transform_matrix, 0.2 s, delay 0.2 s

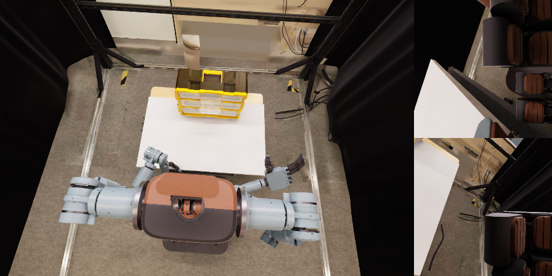R 280 -418 234, 78 1 -63, -1 100 0, 145, tips -79 -43 124, -125 -204 91, -101 -217 86, -14 -82 62, 5 -92 53. L 215 113 1, 28 -94 -22, -60 1 -80, 25, tips -72 81 102, -72 114 108, -49 124 107, -12 82 60, 8 92 53. Camera -25 -41 1327, 34 1 -94, 7 -100 2
right matrix: -0.631 -0.014 0.776 0.280 -0.010 1.000 0.009 -0.418 -0.776 -0.002 -0.631 0.234; gripper: 0.145; thumb: -0.079 -0.043 0.124; index: -0.125 -0.204 0.091; middle: -0.101 -0.217 0.086; ring: -0.014 -0.082 0.062; little: 0.005 -0.092 0.053
left matrix: -0.752 -0.598 0.279 0.215 -0.353 0.008 -0.936 0.113 0.557 -0.802 -0.217 0.001; gripper: 0.025; thumb: -0.072 0.081 0.102; index: -0.072 0.114 0.108; middle: -0.049 0.124 0.107; ring: -0.012 0.082 0.060; little: 0.008 0.092 0.053

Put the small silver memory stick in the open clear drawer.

right matrix: -0.631 -0.014 0.776 0.280 -0.011 1.000 0.009 -0.418 -0.776 -0.003 -0.631 0.234
left matrix: -0.752 -0.597 0.279 0.219 -0.353 0.008 -0.935 0.112 0.556 -0.802 -0.217 -0.001; gripper: 0.029; index: -0.072 0.116 0.109; middle: -0.049 0.126 0.108; ring: -0.012 0.082 0.061
